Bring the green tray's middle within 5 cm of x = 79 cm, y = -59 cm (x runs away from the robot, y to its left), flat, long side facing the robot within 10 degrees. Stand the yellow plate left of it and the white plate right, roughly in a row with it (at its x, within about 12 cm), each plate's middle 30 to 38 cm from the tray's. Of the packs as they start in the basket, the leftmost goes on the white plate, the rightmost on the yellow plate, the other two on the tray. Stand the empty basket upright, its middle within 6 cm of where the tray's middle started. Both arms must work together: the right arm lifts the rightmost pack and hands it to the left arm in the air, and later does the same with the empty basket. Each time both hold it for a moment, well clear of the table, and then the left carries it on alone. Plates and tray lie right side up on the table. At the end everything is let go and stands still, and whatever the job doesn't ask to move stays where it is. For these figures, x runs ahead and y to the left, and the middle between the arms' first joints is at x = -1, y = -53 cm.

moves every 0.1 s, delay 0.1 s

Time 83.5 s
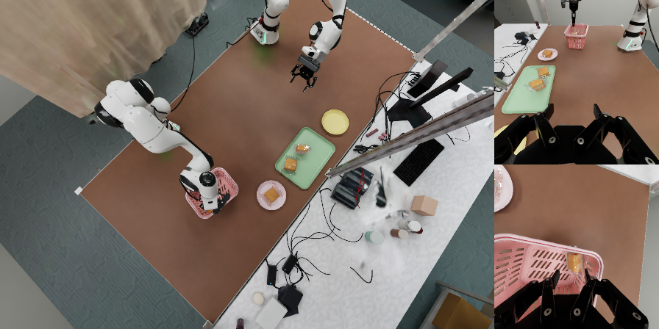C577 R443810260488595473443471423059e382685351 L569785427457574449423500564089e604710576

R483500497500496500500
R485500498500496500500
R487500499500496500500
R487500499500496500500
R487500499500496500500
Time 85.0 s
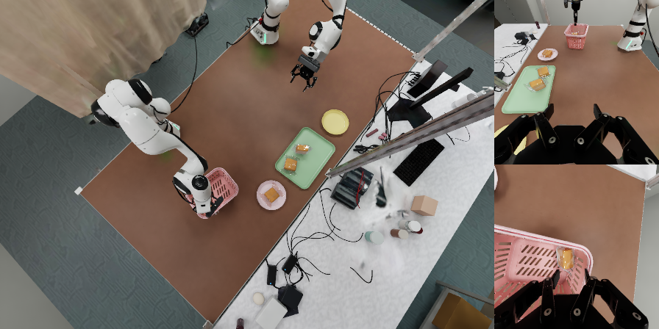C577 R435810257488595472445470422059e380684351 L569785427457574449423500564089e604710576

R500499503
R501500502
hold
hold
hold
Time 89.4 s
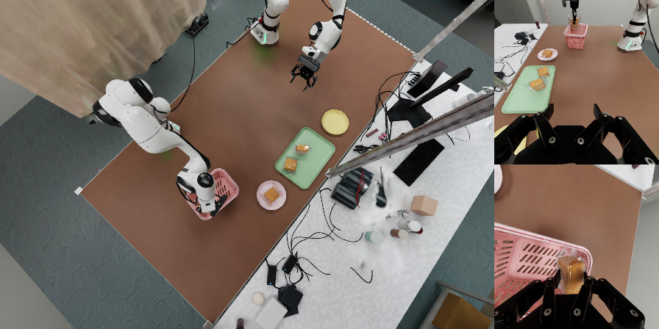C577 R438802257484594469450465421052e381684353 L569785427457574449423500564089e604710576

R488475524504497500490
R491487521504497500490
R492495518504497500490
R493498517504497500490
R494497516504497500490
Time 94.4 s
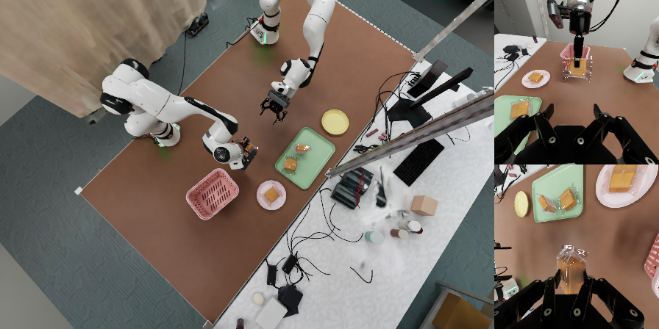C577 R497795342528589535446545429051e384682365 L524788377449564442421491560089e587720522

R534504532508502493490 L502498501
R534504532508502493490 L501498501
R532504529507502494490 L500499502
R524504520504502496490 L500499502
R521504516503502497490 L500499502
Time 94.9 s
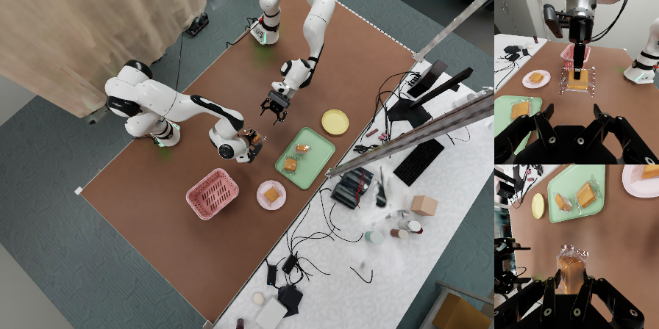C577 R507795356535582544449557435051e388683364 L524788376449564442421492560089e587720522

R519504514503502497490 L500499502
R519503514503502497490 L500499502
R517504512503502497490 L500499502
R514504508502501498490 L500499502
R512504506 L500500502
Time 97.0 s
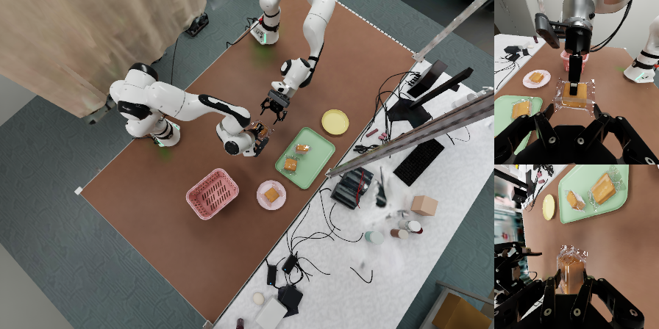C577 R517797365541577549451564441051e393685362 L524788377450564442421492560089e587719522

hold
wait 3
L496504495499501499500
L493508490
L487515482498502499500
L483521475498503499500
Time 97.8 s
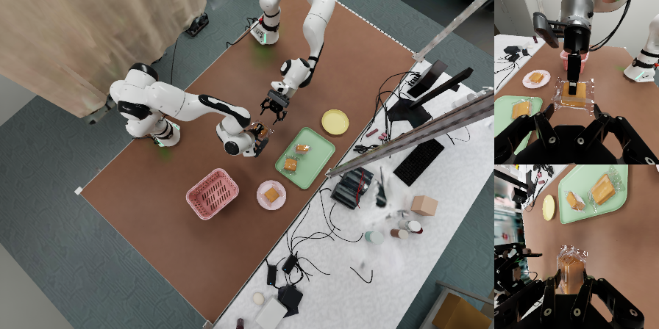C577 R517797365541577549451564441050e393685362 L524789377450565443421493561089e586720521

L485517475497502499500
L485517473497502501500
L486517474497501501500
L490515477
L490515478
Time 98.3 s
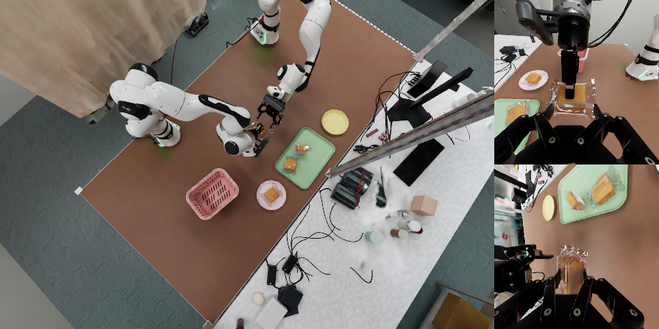C577 R517797365541577549451564441050e393685362 L519794372451565443422495562089e583722517

L490515479
L490515480
L491514482
L491513482
L492514483
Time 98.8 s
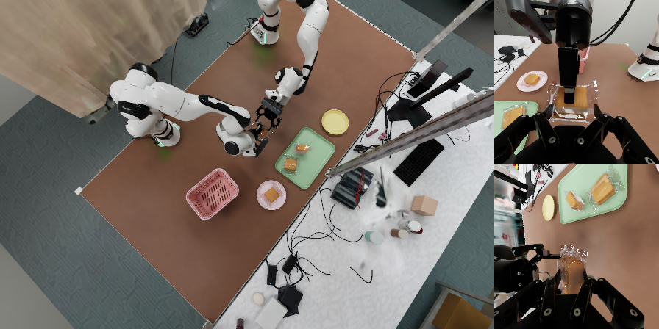C577 R517797365541577549451564441050e393685362 L517796369451565442422496562089e581725514

L492514483
L491515483
L492514485
L493512486
L495511488499501501460
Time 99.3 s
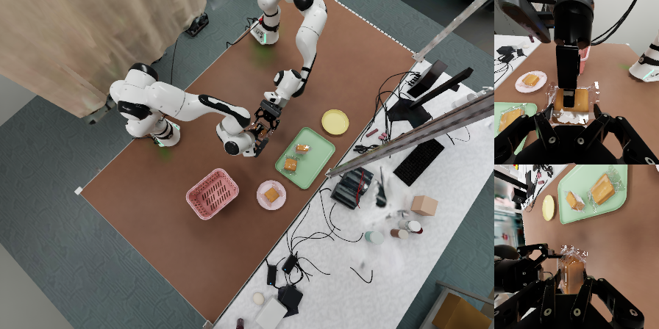C577 R517797365541577549451564441050e393685362 L516798367451565442422495562089e579727512

L496510489499501501460
L496510490499501501460
L493511492499502501460
L492511493499502501460
R501498503 L493510494499502501460
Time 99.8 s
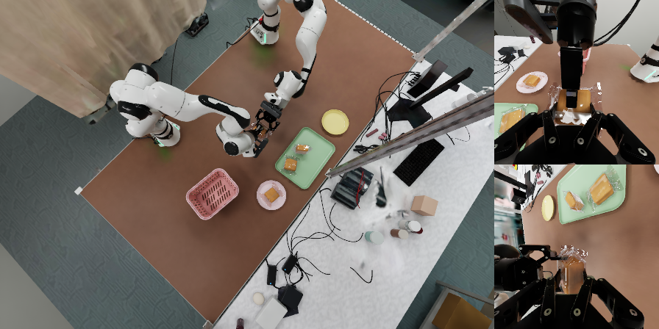C577 R516797364541577549450564442050e393685362 L516798366450564442422496562071e579728511

R503496504 L495508496500501501460
R504495506 L496507497
R505494506 L496506498
R504494506 L496506498
R504494506 L496506498
R504494507 L496506498
R504494507 L496506498
R504494507 L496506498
R504494507 L496506498
R504494507 L496506498
R504494507 L496506498
R504494507501499498520 L496506498
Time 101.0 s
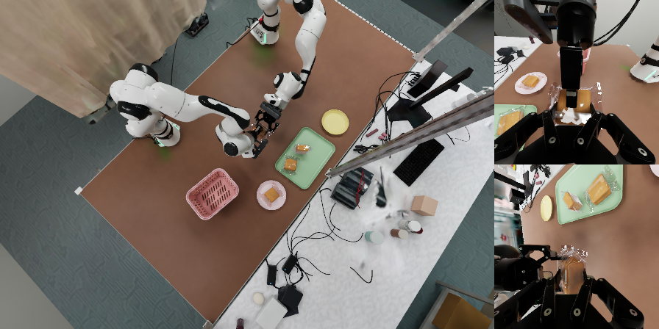C577 R516798363541577549449563442050e393685362 L516799365450564442422496562071e579729510

R504494506501499498520 L496506498
R504494506501499498520 L496506498
R503495505501499499513 L497505498
R499488497 L499504499
R495481491 L501504500
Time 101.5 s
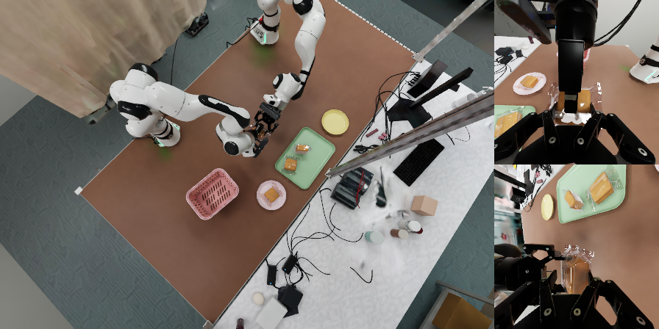C577 R516797364541577549450564441070e392685363 L515799364449564442422495562071e579730509

R489471485 L501504501
R483463479 L500505502
R476464473499500500500 L509508505501499499490
R470469467 L519510507502498499490
R463485462496501504500 L532507509503495498490
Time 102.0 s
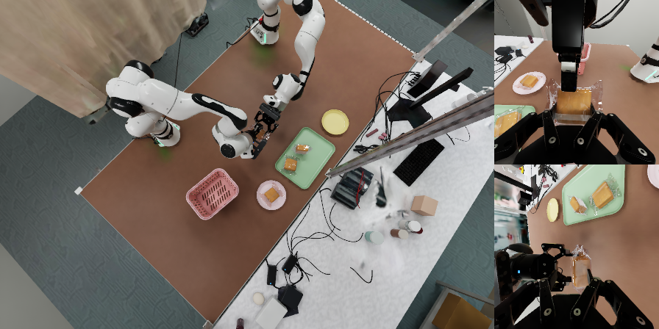C577 R514784359543575550453566442070e387683365 L515803365450565442422495562071e579731509

R456502458495502507500 L542502512503494498490
R453516456494502509481 L549498514504492498490
R452523457494502510481 L552497518505491498490
R452524457494502510484 L552498521506491498490
R452523458494503510494 L551497523506491497490
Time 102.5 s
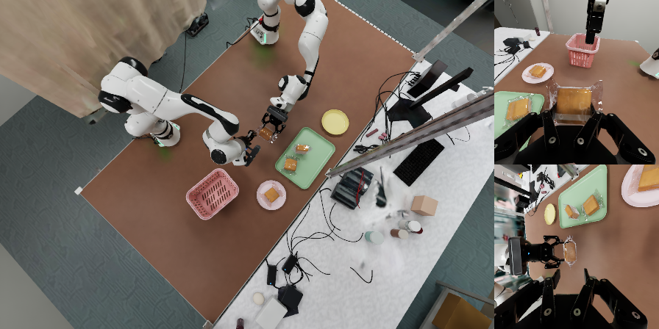C577 R503782346541579545450561439051e381681367 L530808366455567441418494556071e583731512

R451522458494503509500 L551497525507490497490
R451521459494503509500 L550497526508490497490
R451520460495503509500 L550497526508490497490
R451520460495502509500 L550497527508490497490
R451520460495502509500 L550498527508490497490
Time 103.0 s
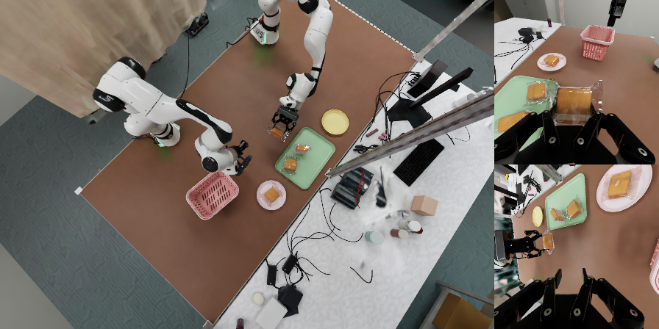C577 R492785332537584539444554437051e378681367 L548812369462571441413494548071e586729516

R451520460494502509500 L549499527508490498490
R451521461494502509500 L549499528509490498490
R451520461494502509500 L548498528509490498490
R451520462495501509500 L548498527509490498490
R451519462495501509500 L547497527508490498490
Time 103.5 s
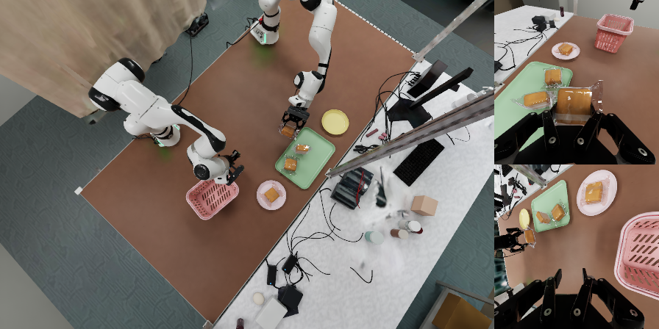C577 R480789318533589533439546436051e376680367 L565817374470576442408494539071e589727519

R451519462495501509500 L547497527508490499490
R451520462495501508500 L547497527508490499490
R451520463495501508500 L547498527508490499490
R451520463495501508500 L547497526508489499490
R451520463495500508500 L547497525508489499490
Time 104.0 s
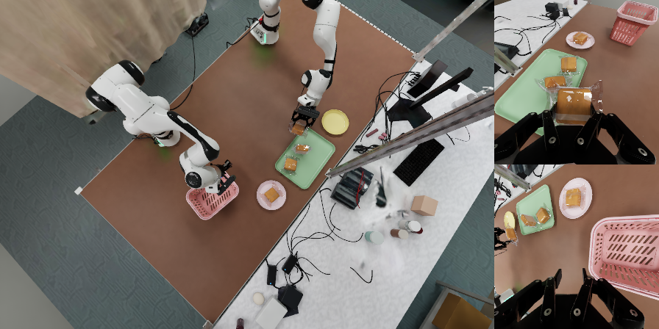C577 R468791305528592527434539436051e375680365 L582822379478580445405494530071e591725522

R451520463495500508500 L546496523508489499490
R452521462495500508500 L547495522508490499490
R452521462495499508500 L547495522508490499490
R453522462495499508500 L547495521507490500490
R454523461495499508500 L546496521507489500490
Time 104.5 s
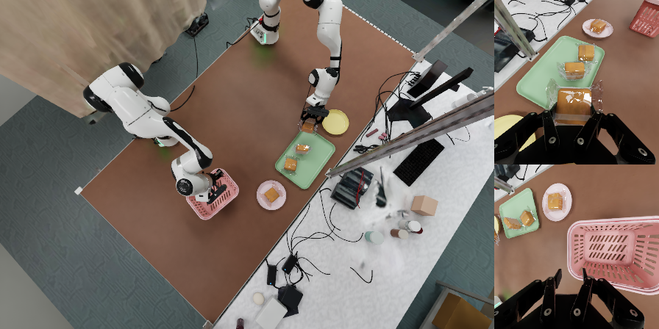C577 R455793292523595520429530436051e374680364 L599826385485585449402495521071e592725523

R455524459495499508500 L546496521507489500490
R456523457495499508500 L545496520507489500490
R458523456494499508500 L545496519507489500490
R458523455494499507500 L545497518506489500490
R459523455494499507500 L544498517506489500490
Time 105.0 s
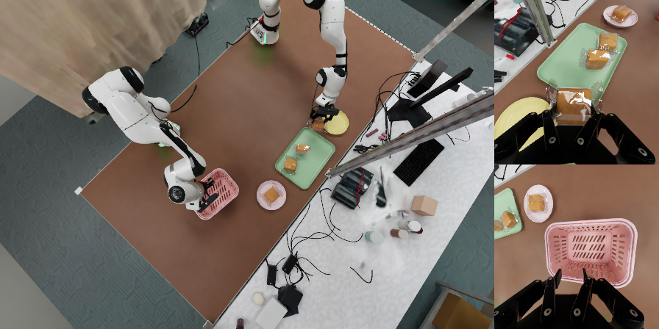C577 R443797280517598514426522436051e373681361 L617830390493589454401497510071e594726524

R458522456495499507500 L543499516506490501490
R458522456495499508500 L543500514506490501490
R457522456495499508500 L543501513505489501490
R457522455495499508500 L543502511505489501490
R457523456495498508500 L542503511505489501490
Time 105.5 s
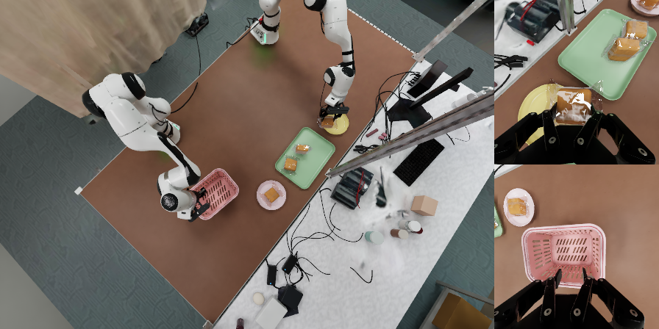C577 R431799267511599508423514437051e374682357 L634833396500592460400500501071e595728524

R461522460496498507500 L540506510505490501490
R467521467497498506500 L536507508504490502490
R473518474497498506500 L528506506503492502490
R479516482498497505500 L521507504502493502490
R483515487499497504500 L515508503501494503490
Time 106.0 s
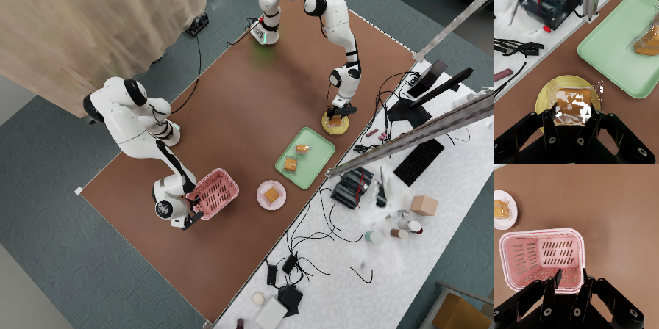C577 R424802257508600504422509438051e375683352 L647838400505593465400502493071e596733522

R485514490499497504500 L511507502501494503490
R485514491499497504500 L510506503501495503490
R485514491499497504500 L508502503501495502490
R485514492499497504500 L506500502501495502490
R487513493500498503500 L504500502501496502490
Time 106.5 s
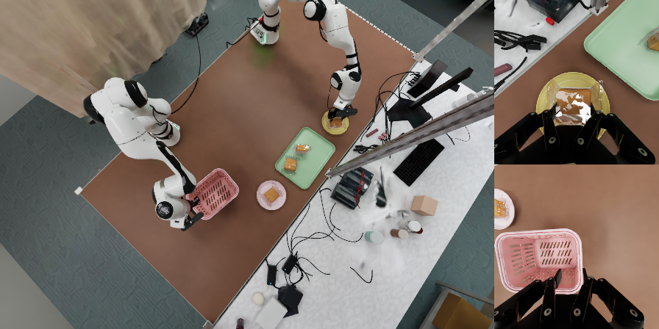C577 R422803256506600504423507437051e375683351 L650843400505594466400503491071e597738521

R492509495 L503500502500496503490
R496504497 L504501503500496503490
L504501504500496503490
R501498500 L504498503500496502490
R501497501 L504495503500496502490
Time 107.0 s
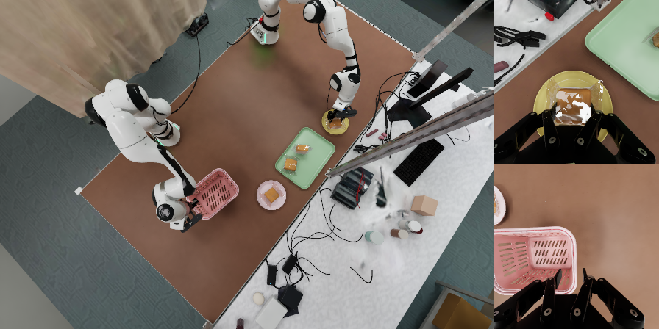C577 R420806255504600504423505436051e376684349 L650846400505594466400502491071e597740520

R501498502 L503495503500496502490
R500499502 L503495503500496502490
R500499502 L503495503500496502490
R500499502 L503495503500497502490
R500499502 L502495503500497502490
R500499502 L501495503500498502490
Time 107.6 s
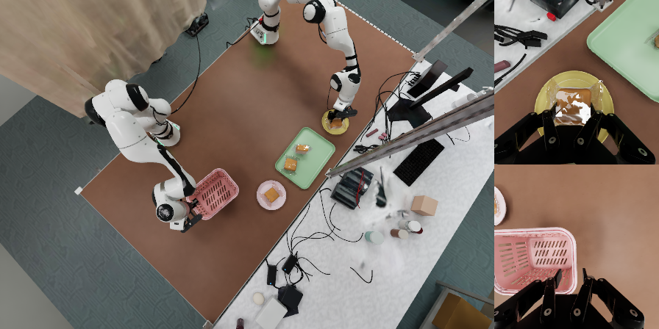C577 R420805254504600504423505436051e376684349 L651845400506594466401502489071e596740520

R500499502 L500496503
R500499502 L499496503
R500499502 L499497503
R500499502 L499497503
R500499502 L499497503
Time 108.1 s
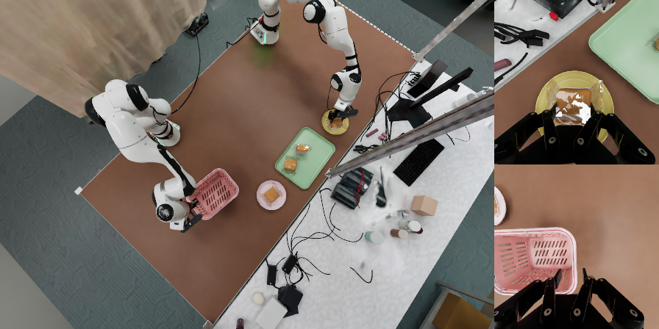C577 R420805254504600504423505436051e376684349 L651845400505594466401501487071e597740520

R500499502 L499497502
R500499502 L498498502
R500500503 L497499501
R500500503 L497500501
R500500503 L497500501
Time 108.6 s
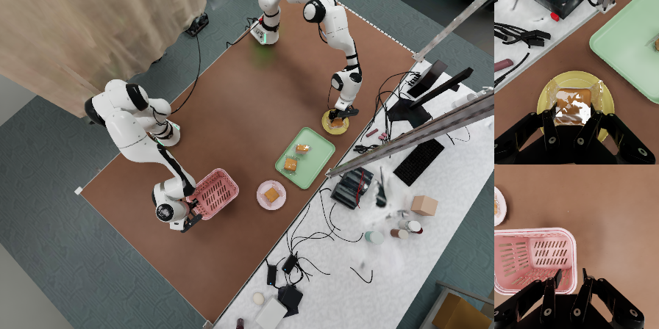C577 R420805254504600504423505436051e376684349 L651844400505594466401501487071e597739520

R500500502 L497500501
L498500501
hold
hold
hold
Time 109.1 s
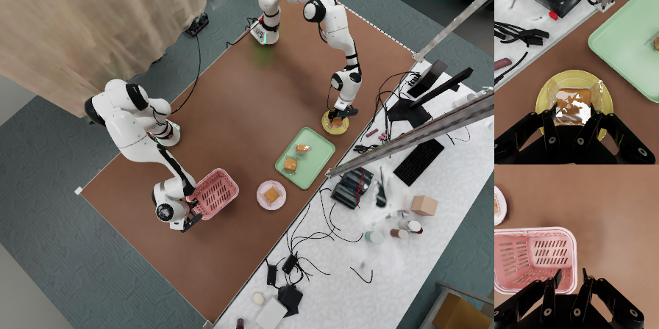C577 R420805255504600504423505436051e376684349 L650845401505594467401501488071e597739520

hold
hold
hold
R502508498500499500500 L500500499500500500519
R503515497 L501500499500500500519
R504525495 L501500499500500500519
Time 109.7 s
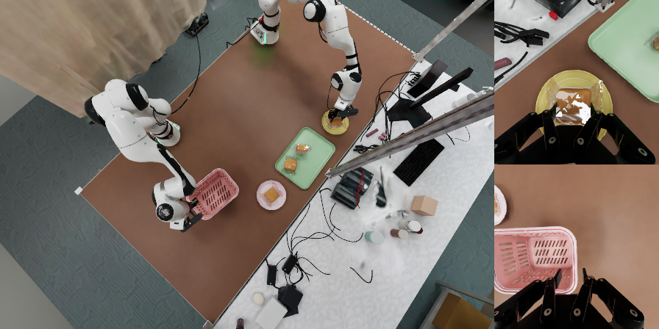C577 R420806256504600504423506436051e376684349 L650844401505594467401500488078e597739520

R505534492499498499500 L501499499500500500511
R505538491 L500491501
R505539491 L500483503
R505534492 L499470506
R506528492 L497460510
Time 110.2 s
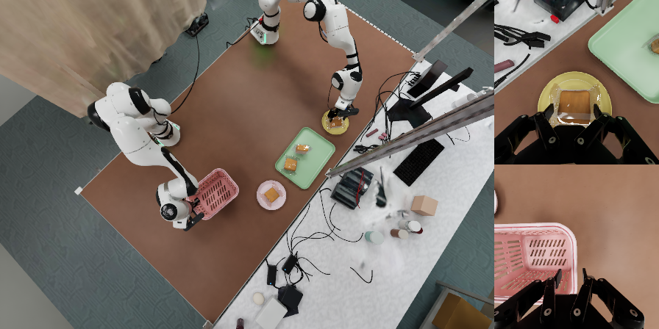C577 R420816256503600505424505435051e378686345 L651841400505594465401500487089e596736521

R506522493 L495462513
R506515493 L489461514503498501500
R506510493 L482461515504497502500
R505507493 L483471513504496502500
R505506493499500498460 L477473511504494502500
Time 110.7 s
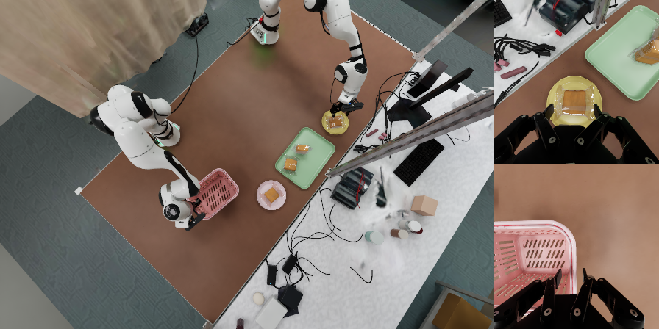C577 R420820256502600504424505435051e380687342 L648825402505594466401500487089e594726525

R505506493499500498460 L474474510505491503500
R505506493499500498460 L468474508505489503500
R505506494499500498462 L466472506506488503500
R503495495499500499472 L464471505506487503500
R502484497500500499482 L464470505506487503500
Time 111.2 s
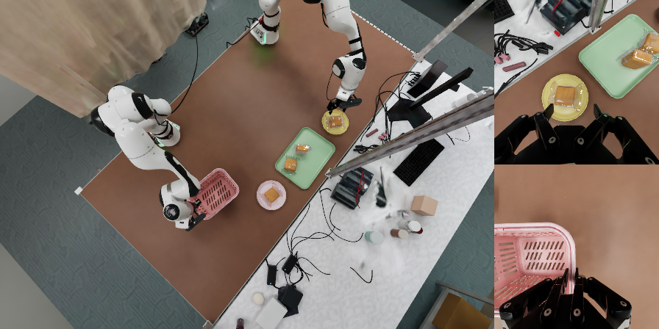C577 R421821254504600503424505435015e380687342 L637815403503596471403496477089e589716526

R502467498500500500486 L466470505505487502500
R501451499500500500486 L467471505505487502500
R499438502501500500486 L468471505506487502500
R498431504 L468471504506486502500
R496430505 L469470503505486502500
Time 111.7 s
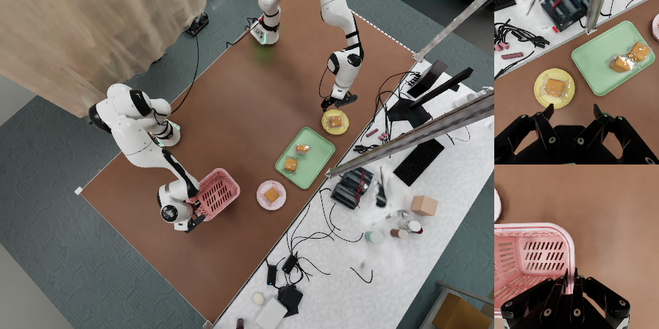C577 R423809253505600503425506434015e378686346 L623804404502597477407494464089e581708527

R494432505 L469470502505486501500
R492443505 L470471503505487501500
R491454505501502503490 L470471502505487501500
R491470504501502503490 L479477502504489501500
R491482503501502503490 L487483501503491500500
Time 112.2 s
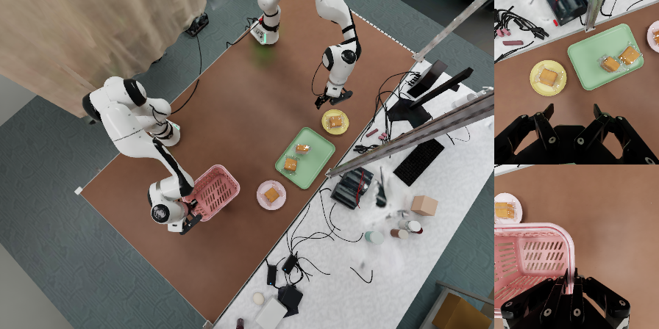C577 R424790253507600503426507433015e374683353 L610794404501598483412493453089e575703528

R491489503501502504490 L494489500502493500500
R491492503501502504490 L497492499501494500500
R491492503501502504490 L498493497501494500500
R491492502501502504490 L499494497501495499500
R492492501500502503490 L500495496501496499500
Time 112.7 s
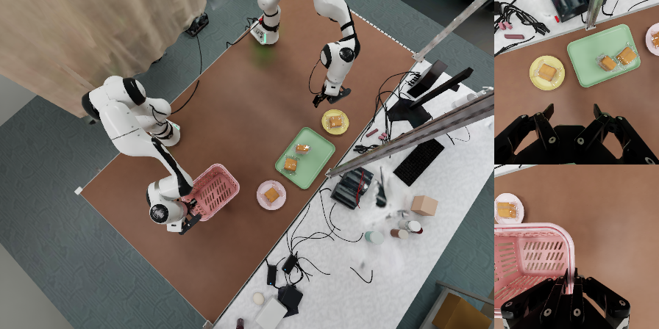C577 R423789254506600504426507434015e374682354 L607791405501599484414493449089e573702528

R495493501500502502490 L501495496500496499500
R497495501 L503496496500496499500
R499498501 L504496496500497499500
L504496496500497498500
L503496496
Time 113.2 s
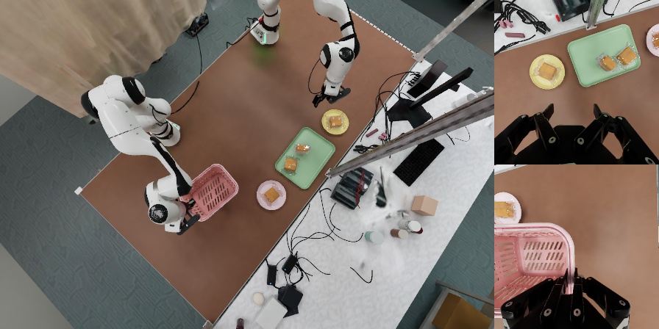C577 R421787254504600504424506435015e373682355 L607791405501599485415493447089e572701528

L501497496
L501498497
hold
hold
L501502500
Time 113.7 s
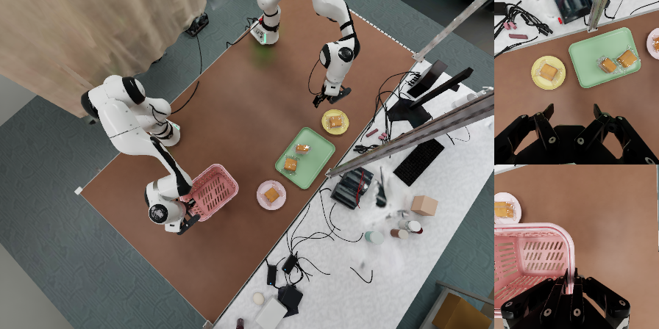C577 R421787254504600504424506435015e373682355 L607789404503599485416494446089e571701528

L501502500
hold
hold
hold
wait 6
R506500508 L492498500500499500461
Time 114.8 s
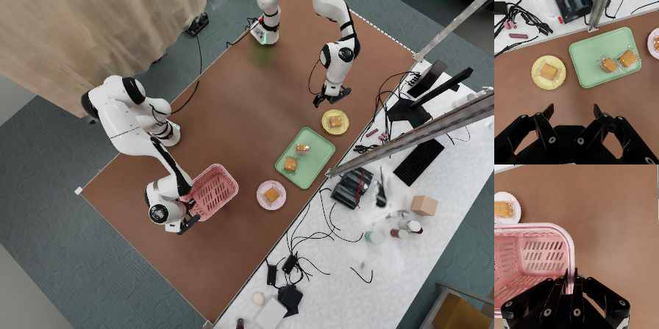C577 R421788254504600504424506435015e374682355 L607790404503599485416494446089e571701527

R513500515 L484495500501498501461
R521499526499499500490 L471491502502496501464
R527498534 L461487504502495502475
R529496539498499499490 L455483505502494502485
R529495541 L454480508502493502495
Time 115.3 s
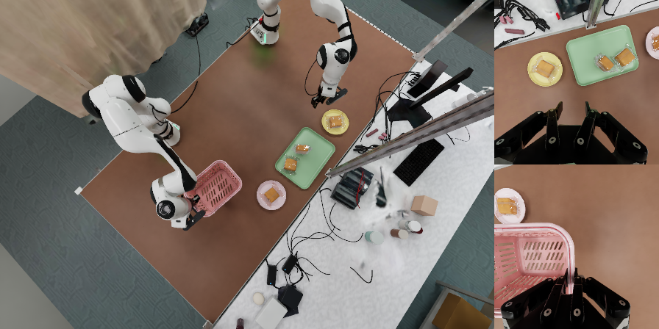C577 R429789262503600506426506433015e374682357 L598789403501599486418493443050e569701527

R527495540498499499490 L454480511503493502500
R527495540 L454481513503492502500
R527496539 L453482514503492502500
R527496539498500499490 L453483513502492503500
R528496539 L452483513502493503500
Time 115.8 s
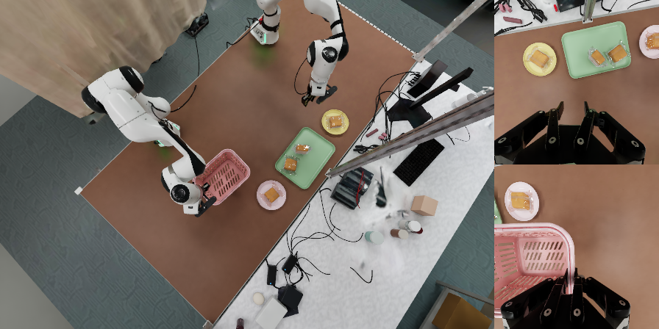C577 R440788276502600506427506431015e373681363 L582783404501599490423495436050e563698528

R528496539498500498490 L453483514502493503500
R529496539498500498490 L453483514502493503500
R529497539498500498490 L453483513503492503500
R529497540 L453483513503492503500
R529497540499500497490 L453484512502492504500
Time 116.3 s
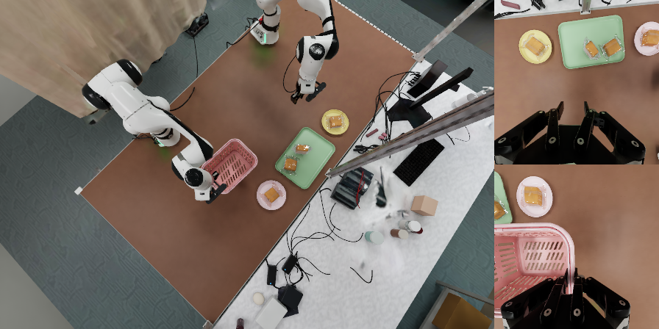C577 R451788290501600504429504429015e372680368 L566778406500600493429495430050e558695529

R530497540499500497490 L454483511502493504500
R530497539500500497490 L454483511502493504500
R531497540500500497490 L460484510502493503500
R531497540500501497490 L465485509502494503500
R531497540500501497490 L476488507501496502500
